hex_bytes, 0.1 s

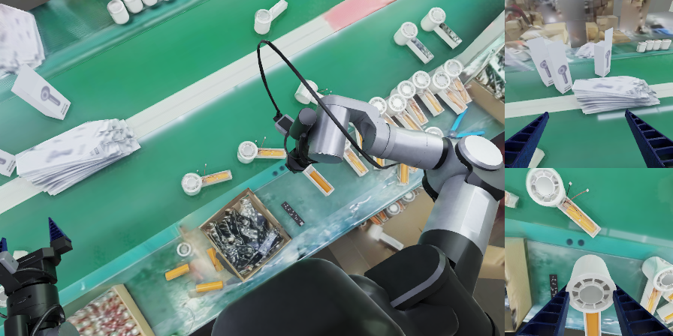R 132 889 269, -12 99 12, 73 1 69, 52. L -513 783 67, -44 28 85, 90 6 44, 103. Camera 1023, 0 96 27, 100 0 0

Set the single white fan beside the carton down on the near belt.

8B482181F8118057B1E41800800800800800800000
